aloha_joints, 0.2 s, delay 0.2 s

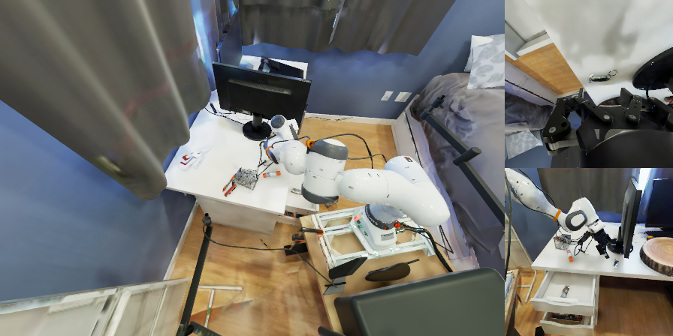R joints 87 71 -58 -109 49 153 53, 611 237 76, 43 -36 -83, 66 75 1, 86. Camera -216 602 1046, 54 -10 -84, -18 -98 0
[1.511, 1.246, -1.008, -1.905, 0.858, 2.675, 0.928, 0.97]

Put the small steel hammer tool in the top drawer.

[1.489, 1.286, -1.013, -1.842, 0.841, 2.637, 0.957, 0.96]
